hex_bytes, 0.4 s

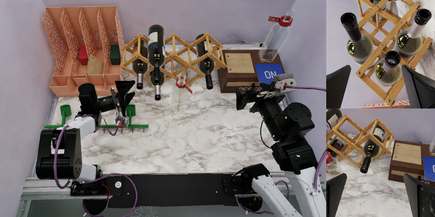R 288 601 418, -22 0 97, 97 0 22, 86. L -122 759 514, 93 9 35, -10 100 -1, 77. Camera 941, 0 87 49, 100 0 0

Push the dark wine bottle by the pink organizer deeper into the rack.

8008008008008008000009425D298A71767594B26E
